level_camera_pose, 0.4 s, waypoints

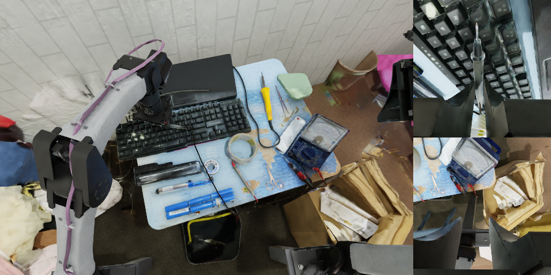R 364 388 219, -3 92 39, 100 0 8, 35. L -126 637 323, -9 100 2, 19 -1 98, 11. Camera 697, 0 92 40, 100 0 0
R591597305497592539600500508035 L468659331491600502519499598011

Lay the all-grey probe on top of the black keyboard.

R591597305497592539600500508036 L468664329491600500519501598000
